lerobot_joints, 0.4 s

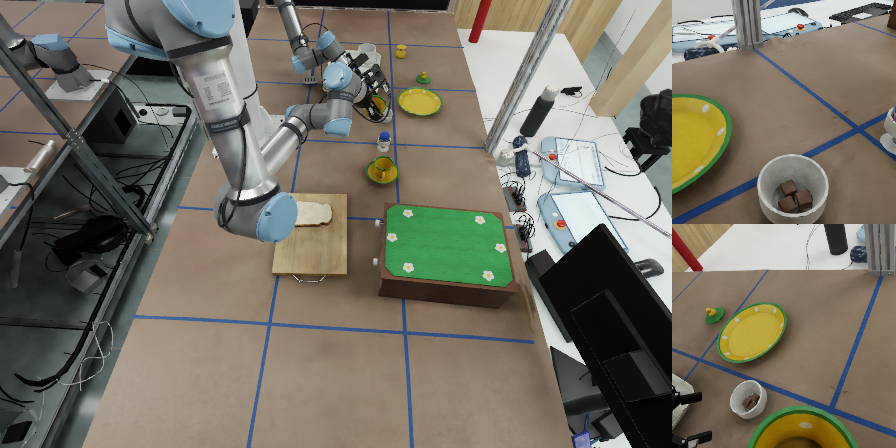R joints 33 -65 105 -48 97 56, 495 -82 236, 45 54 -71, 44 -83 -35, 72. L joints -23 -108 -88 -156 -70 -41, 495 176 76, 66 -42 -62, -53 -85 1, 87. Camera 400 -1124 1003, -2 57 -82, 100 5 0
{"right_j1.pos": 33.3, "right_j2.pos": -64.6, "right_j3.pos": 105.3, "right_j4.pos": -47.8, "right_j5.pos": 96.9, "right_j6.pos": 55.9, "right_grip.pos": 83, "left_j1.pos": -23.2, "left_j2.pos": -107.6, "left_j3.pos": -87.8, "left_j4.pos": -156.3, "left_j5.pos": -70.2, "left_j6.pos": -41.3, "left_grip.pos": 100}

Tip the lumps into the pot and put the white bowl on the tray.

{"right_j1.pos": 27.7, "right_j2.pos": -65.1, "right_j3.pos": 110.8, "right_j4.pos": -65.3, "right_j5.pos": 81.8, "right_j6.pos": 43.3, "right_grip.pos": 37, "left_j1.pos": -23.3, "left_j2.pos": -107.7, "left_j3.pos": -87.8, "left_j4.pos": -154.3, "left_j5.pos": -70.5, "left_j6.pos": -42.2, "left_grip.pos": 100}
